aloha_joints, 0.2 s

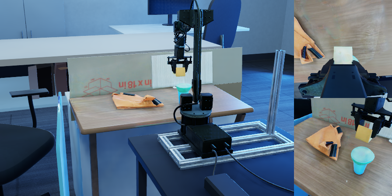R joints -12 8 9 1 73 -9, 310 -72 131, -1 2 -100, -9 -100 -2, 36. Camera -905 444 458, 90 -29 -32, -30 -95 0
[-0.217, 0.141, 0.157, 0.022, 1.276, -0.156, 0.63]

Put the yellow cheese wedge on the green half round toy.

[-0.250, 0.076, 0.290, 0.021, 1.209, -0.181, 0.51]
